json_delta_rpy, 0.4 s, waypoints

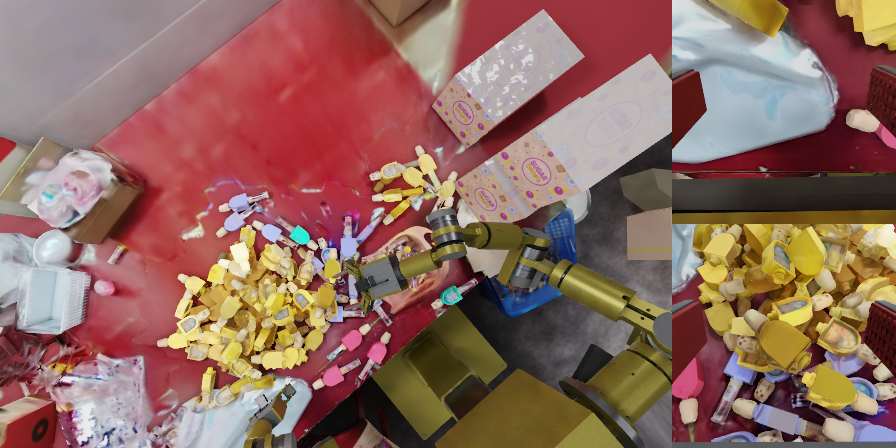R 530 86 253, 22 73 -65, 95 -32 -4, 82. L 406 441 127, 0 1 -100, 2 -100 -1, 83. Camera 603 42 1304, 8 -6 -100, -64 -77 0

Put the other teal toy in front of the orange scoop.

{"right": {"position": {"x": 114.1, "y": -83.5, "z": 143.0}, "rotation": {"roll": 16.2, "pitch": -7.6, "yaw": -13.1}, "grip": 1.00}, "left": {"position": {"x": 0.7, "y": -0.1, "z": 0.8}, "rotation": {"roll": 0.0, "pitch": -0.1, "yaw": 0.0}}}
